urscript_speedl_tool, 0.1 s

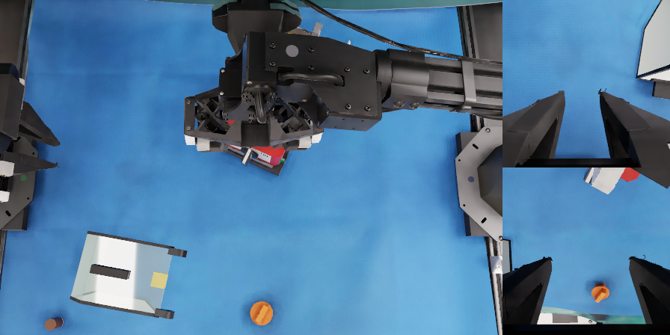R 6 543 158, -2 100 -1, 100 2 3, 56. L -257 564 147, 50 87 -1, 1 -1 -100, 24. Camera 790, 1 97 22, 100 -1 0

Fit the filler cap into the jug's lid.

speedl(in_tool([-0.101, -0.006, 0.047, 0.01, -0.02, 0.27]), a=5) # right
rq_move(155) # right
speedl(in_tool([0.000, 0.000, 0.000, 0.00, 0.00, 0.00]), a=5) # left
rq_move(160) # left
